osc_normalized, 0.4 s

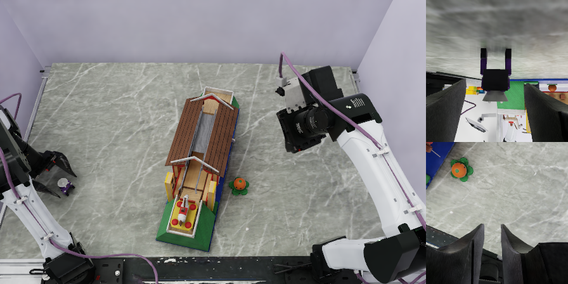R 253 -213 242, 41 22 -89, 43 -90 -2, 19. L 243 398 42, -22 -44 -87, 88 -48 2, 67. Camera -189 9 974, 52 -4 -85, -2 -100 3

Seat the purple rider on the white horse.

[0.000, 0.000, 0.000, 0.000, 0.000, 0.000, 0.55, 0.000, -0.003, -0.032, -0.001, -0.005, -0.004, -0.56]
